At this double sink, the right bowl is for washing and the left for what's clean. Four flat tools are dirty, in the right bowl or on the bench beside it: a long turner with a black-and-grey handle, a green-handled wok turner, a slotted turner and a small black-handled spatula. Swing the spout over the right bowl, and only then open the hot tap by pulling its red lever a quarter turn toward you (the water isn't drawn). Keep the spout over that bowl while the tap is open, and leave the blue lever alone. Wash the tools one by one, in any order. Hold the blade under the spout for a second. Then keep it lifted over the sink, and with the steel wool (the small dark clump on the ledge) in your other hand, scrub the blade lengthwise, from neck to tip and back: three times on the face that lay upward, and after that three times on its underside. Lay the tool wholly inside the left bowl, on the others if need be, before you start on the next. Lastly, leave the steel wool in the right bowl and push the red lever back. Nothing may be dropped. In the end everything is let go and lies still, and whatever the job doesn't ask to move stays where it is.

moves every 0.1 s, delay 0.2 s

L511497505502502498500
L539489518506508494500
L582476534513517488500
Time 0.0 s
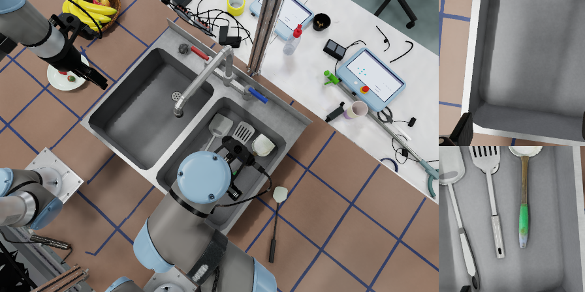C580 R499660251507600503574497433089 L401659327501600498587498451088

L630462546519527481500
L615466539517524484500
L644458536521529480500
L610469523516522485500
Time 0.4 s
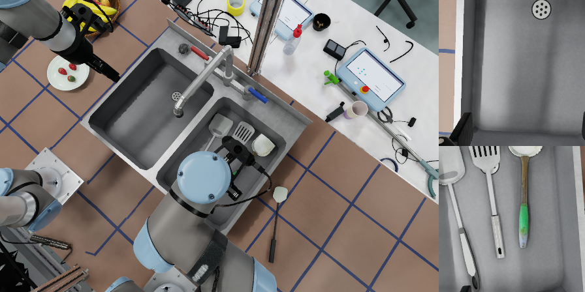C580 R499660251507600503574497433089 L417655334510599506581495442088

L634462517519527481500
L602471510515520486500
L621466503517524483500
L621465496518524483500
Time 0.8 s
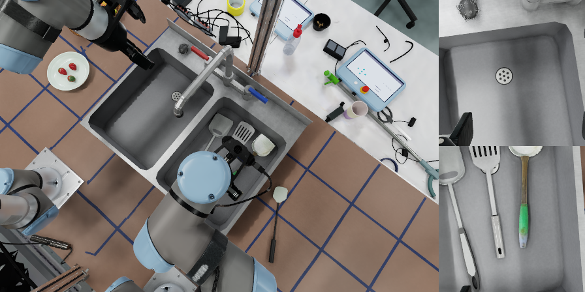C580 R499660251507600503574497433089 L447646341527595517566495425088

L608469493516521485500
L579477492512516489500
L550486494507510493500
L527492496504506496500
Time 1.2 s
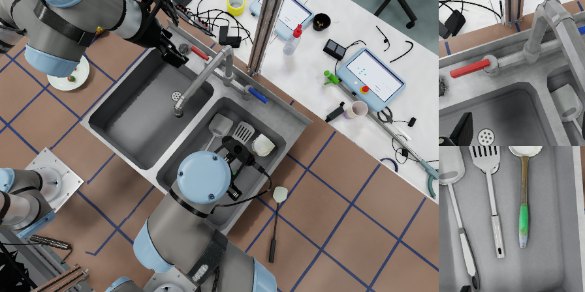C580 R499660251507600503574497433089 L477638341544586523549499413088

L514496498502503498500
L507498499
L503499499
L502499499
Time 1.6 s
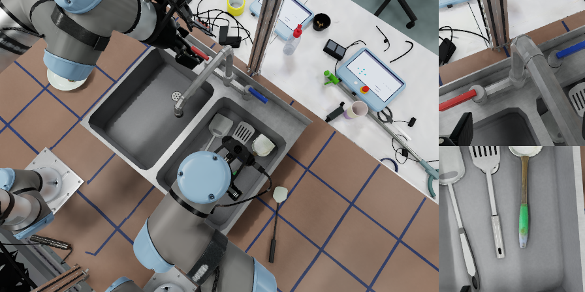C580 R499660251507600503574497433089 L483636340548584524545500411088

hold
hold
L501505500500500500460
L501511500500500500460
L501517500500500500460
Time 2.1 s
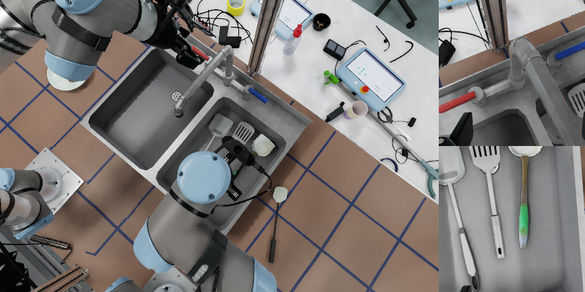C580 R499660251507600503574497433089 L484636340548584524544500410088

L500522500
L500524500500500500460
L500524499500500500460
L500523499500500499460
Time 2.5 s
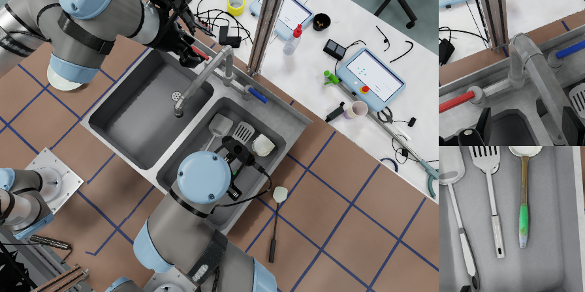C580 R499660251507600503574497433089 L484640340548584524544500410055

L500523499500500499460
L499523499500500499460
L499523499500500500474
L502520495500501500487
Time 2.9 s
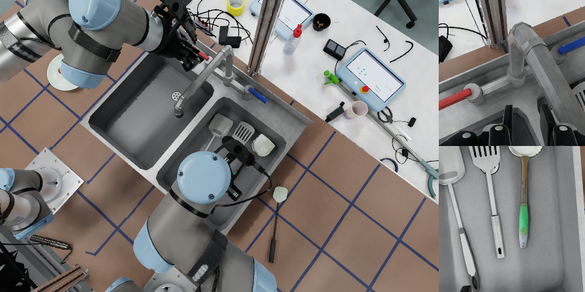C580 R499660251507600503574497433089 L484646340549584524544500410019

L505517491500503500491
L507513488500503500500
L510509485500505500500
L512506483500505500500
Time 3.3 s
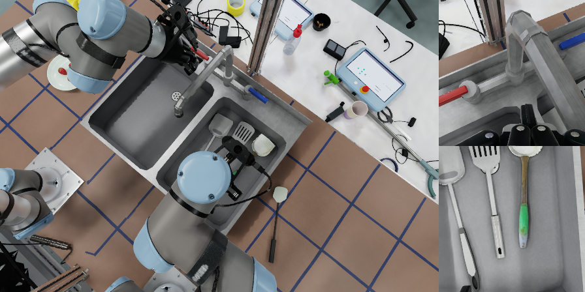C580 R499660251507600503574497433089 L485651338549584523543500410000

L512505485500505500500
L513503485500505500500
L515502484500505500500
L514500486500505500500
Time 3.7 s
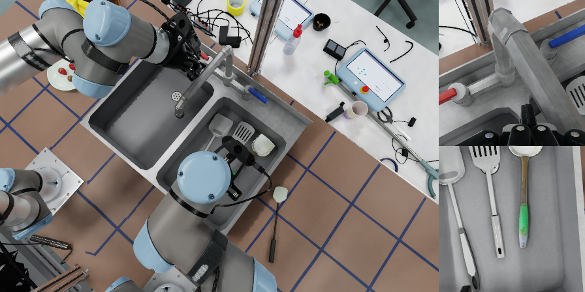C580 R499660251507600503574497433089 L487653335550584522540500408000

L516500485500505500500
L517500485500505500500
L516500487500505500500
L517500487500505500500
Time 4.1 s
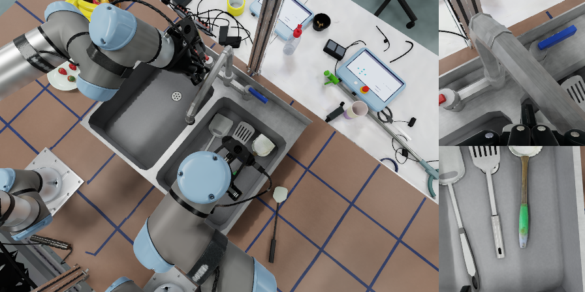C580 R499660251507600503574497433089 L490653332550584520537500407000

L519500487500505500500
L517500489500505500500
L518500489500505500500
L520501490500505500500
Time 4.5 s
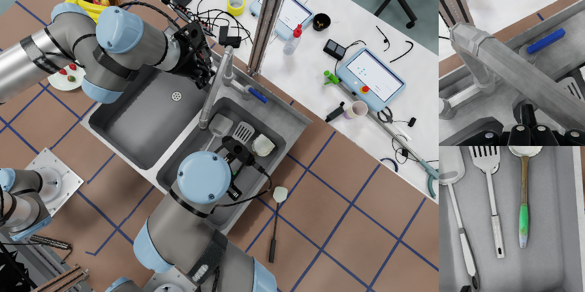C580 R499660251507600503574497433089 L494653329551584518533500405000

L518501491500505500500
L519501492500505500500
L520500492500506500500
L518500493500505500500
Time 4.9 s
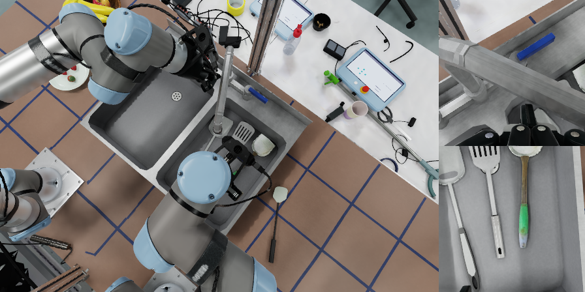C580 R499660251507600503574497433089 L499653327552584516529500404000

L520500494500505500500
L521500495499505500500
L519500496499505500500
L520500496499505500500
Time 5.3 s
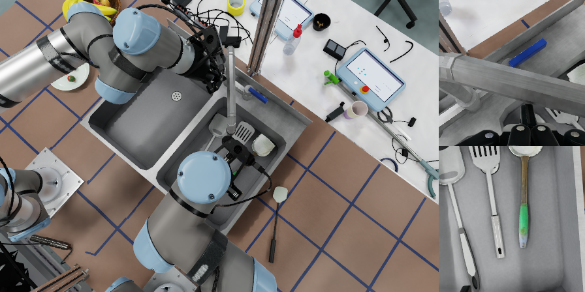C580 R499660251507600503574497433089 L503653325553584514525500403000

L521500497500505500500
L519501498500505500500
L521501499500505500500
L521501500500505500500
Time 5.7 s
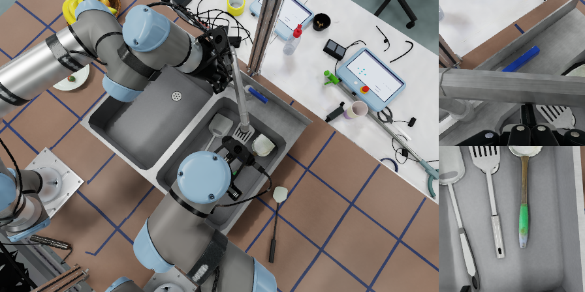C580 R499660251507600503574497433089 L508653325553584511521500402000

L519501500500505500500
L494487495500504500500
L469474491
L466475491
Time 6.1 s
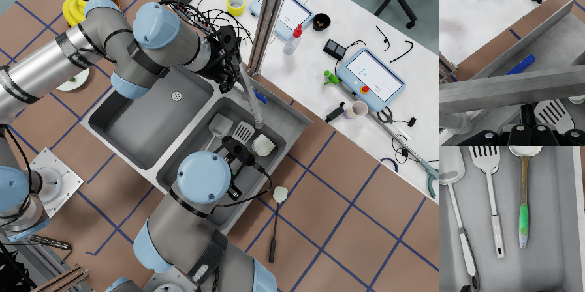C580 R499660251507600503574497433089 L512653325553584510518500402000

L470478494
L481486496
L489493498
L494496499
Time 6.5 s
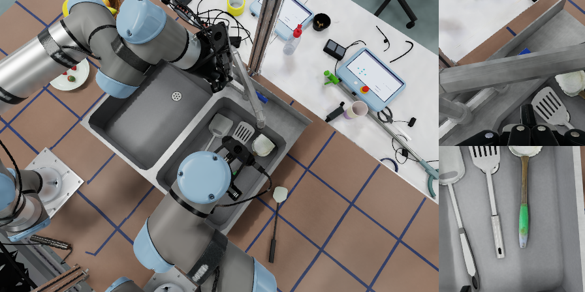C580 R499660251507600503574497433089 L505647323554584509516500401000

L496497500
L498498501
L498498501
L499498501
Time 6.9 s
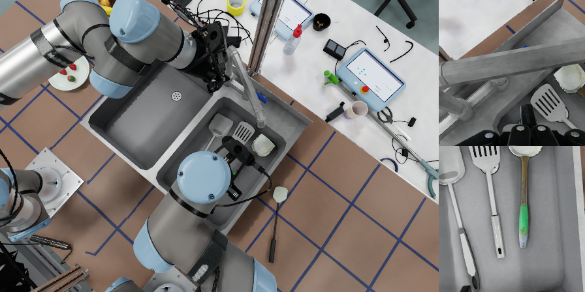C580 R499660251507600503574497433089 L504647322554584508516500401000

L499498501
L499498500
L499498501
L499498501
L499498501
L499498501
L499498501
L499498501
L499498500
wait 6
L498510515499495501500
L491534553498483503500
L477567603497467505500
L478565597497469505500
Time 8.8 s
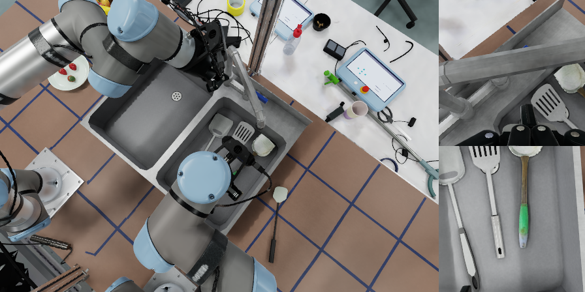C580 R499660251507600503574497433089 L504646323554584509517500401000

L462588630497457506500
L468569600498467504500
L452585620498459504500
L461566591498469503500
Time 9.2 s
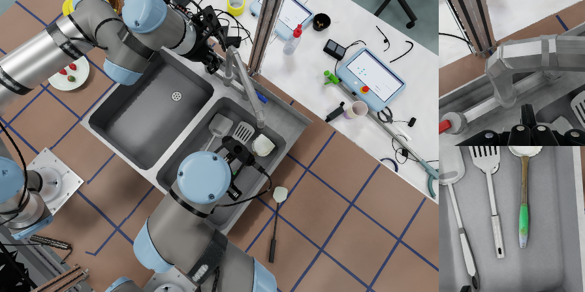C580 R499660251507600503574497433089 L498661347546586520542499409000

L452573599499465503500
L455563585499469502500
L465548563499477502500
L476533541500485501500
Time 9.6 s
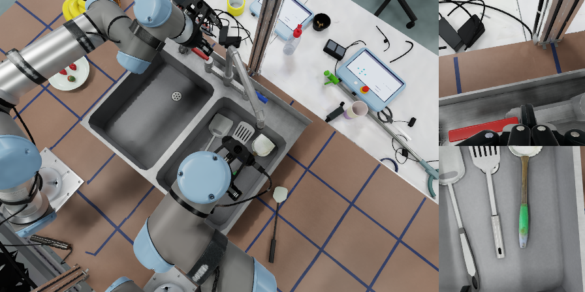C580 R499660251507600503574497433089 L488678371536588531566499425000

L486520523500492501500
L493512511500496501500
L497508506
L499506503
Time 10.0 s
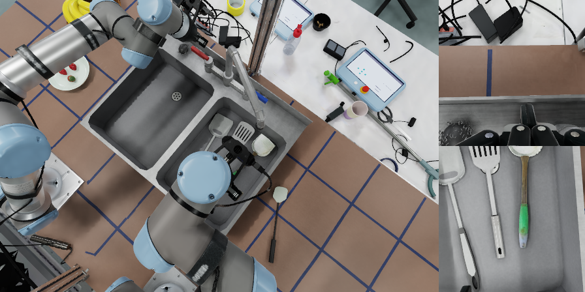C580 R499660251507600503574497433089 L481686384530588537577500436000

L499505502
L500504501
L500503501
L500503501
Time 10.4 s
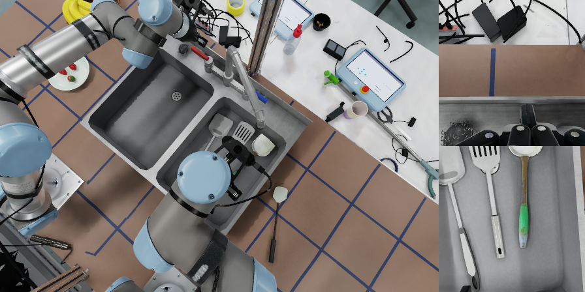C580 R499660251507600503574497433089 L481687384529588537578500437000

L500503501
L500503501
L500502501
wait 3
L500505500
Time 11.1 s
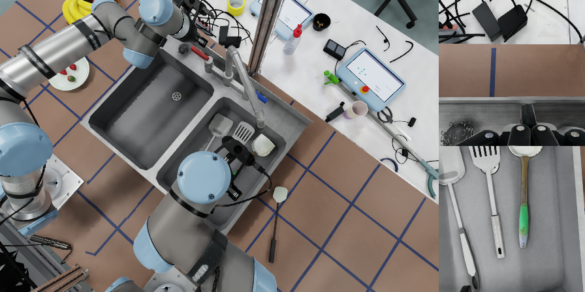C580 R499660251507600503574497433089 L481688385529588537578500437000

L500511499
L500517499
L500522499
L500524499
L500521499
L495517496
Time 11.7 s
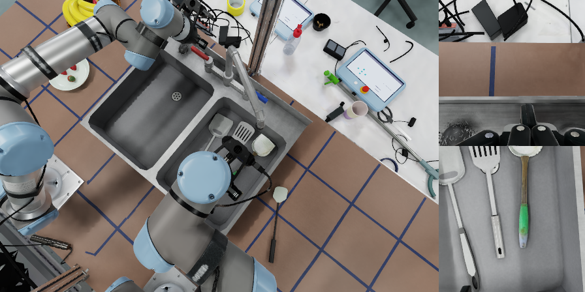C580 R499660251507600503574497433089 L481691385529588537578500437000

L491512492
L488509489
L486503488
L485499487
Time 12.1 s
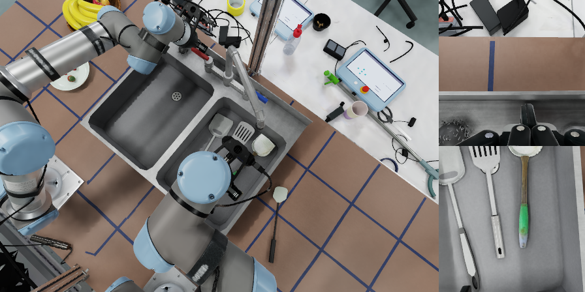C580 R499660251507600503574497433089 L480697384529589536578501437000

L485499485
L486498484
L487498483
L488498482
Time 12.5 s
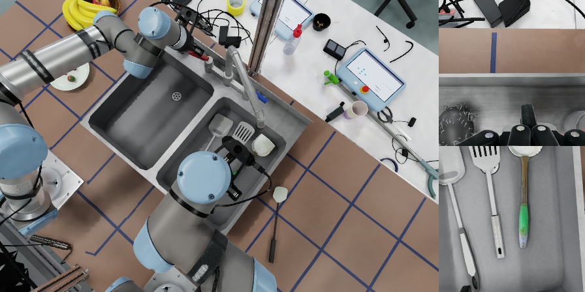C580 R499660251507600503574497433089 L477697381529589536578501437000

L489497480
L490497478
L493497476
L494497475
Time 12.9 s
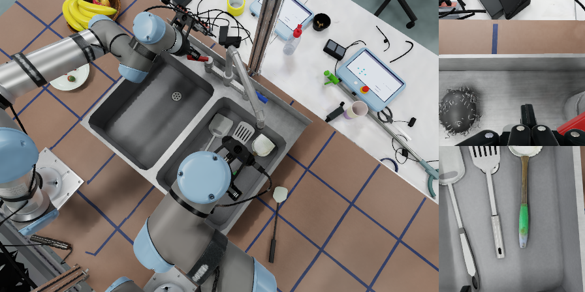C580 R499660251507600503574497433089 L474697378529589536578501437000

L497498474
L499498473
L500498479
L502497479
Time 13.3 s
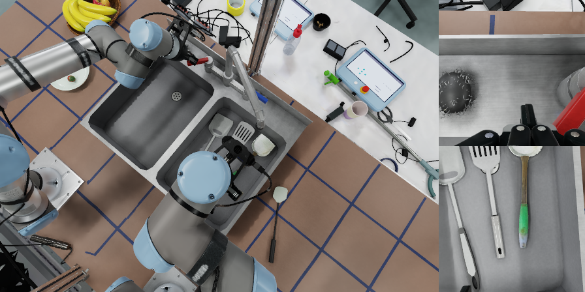C580 R499660251507600503574497433089 L472697372529589536578501437000

L504497478
L504497482
L506497481
L507497480
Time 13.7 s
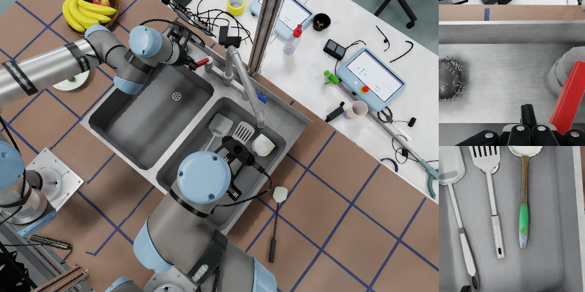C580 R499660251507600503574497433089 L472697367529589536578501437000

L507497483
L507498485
L507498487
L505498489
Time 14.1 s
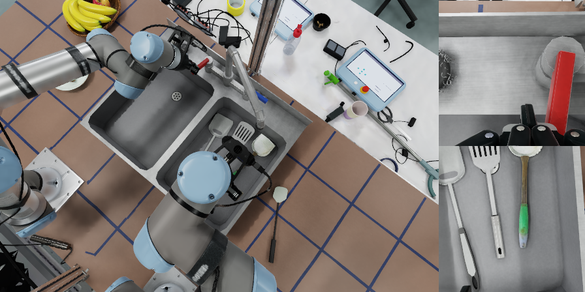C580 R499660251507600503574497433089 L473697363529589536578501437000

L504497491
L497492498
L491487504
L485483510500500499540
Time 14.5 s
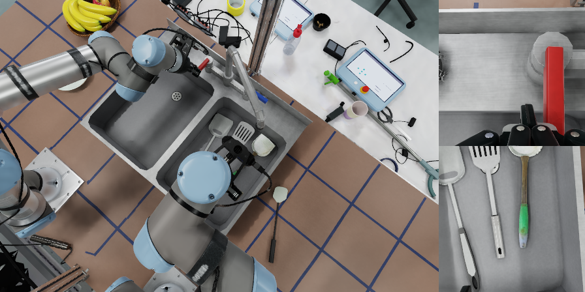C580 R499660251507600503574497433089 L474697361529589537578501437000

L480480514500500499540
L477479516500500499540
L476478517500500500540
L481482513500500500540
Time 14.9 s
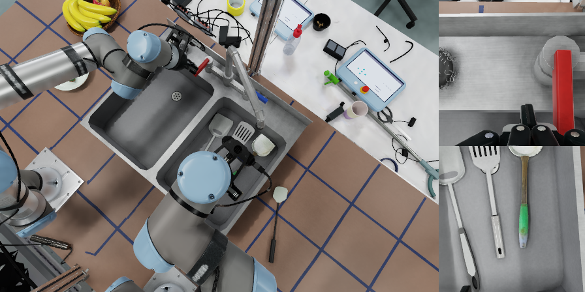C580 R499660251507600503574497433089 L472694363529588537578500438006

L487487509500500500540
L492492505500500500534
L496494502500500500535
L498496500500501500526
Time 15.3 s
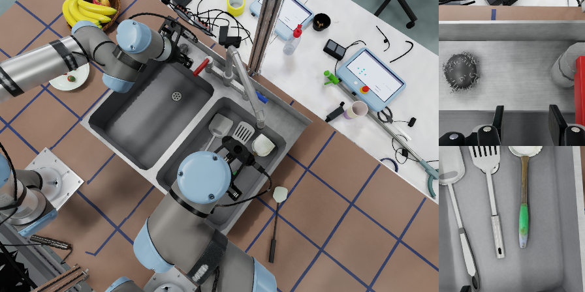C580 R499660251507600503574497433089 L467690367529589536578500438044

L499497499500501500512
L500497499
L501498499
L501498499
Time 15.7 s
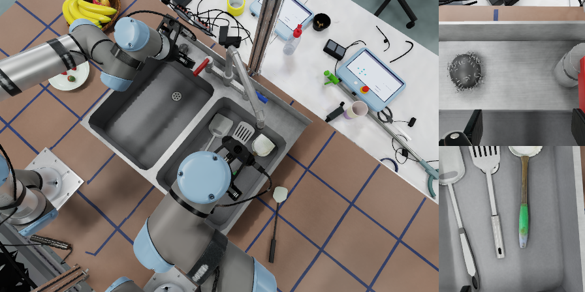C580 R499660251507600503574497433089 L466690367529589536578500438074

L501498499
L501498499
L501498499
L501498499
L501498499
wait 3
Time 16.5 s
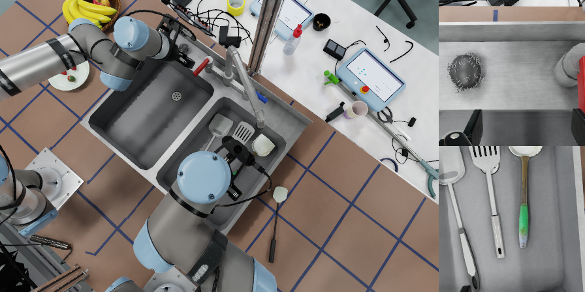C580 R499660251507600503574497433089 L466689367529589536578500437074

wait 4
R503503499
R512510497500498500500
R526522493499496500500
R543537488498493500500
R559552480498490501500
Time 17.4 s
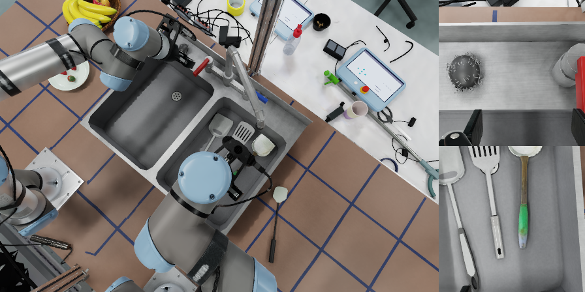C580 R499660251507600503574496433089 L466689367529589536578500437074

R573566470497488501500
R583578459497485502500
R589588446497484502500
R570570455498487502500
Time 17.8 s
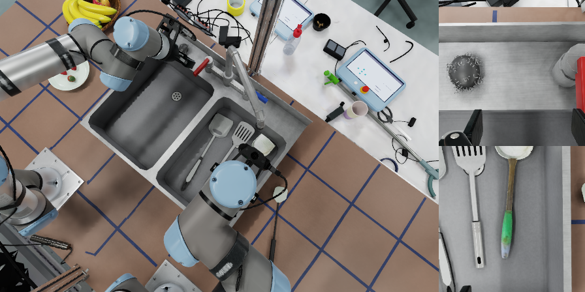C580 R512671247507600502579496439089 L466689367529589536578500437074

R569575445498486502500
R567579435498485502500
R568588422498483502500
R552570435499486502500
